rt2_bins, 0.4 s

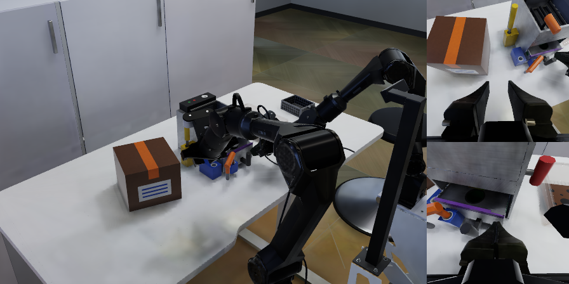R 377 -70 42, 73 20 -65, 25 -97 -2, 0. L 327 189 151, 56 -17 -81, -29 -96 0, 34. Camera -366 801 762, 63 -58 -52, -68 -73 0

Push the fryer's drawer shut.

0 138 128 128 128 128 128 255 128 128 128 128 128 128 166
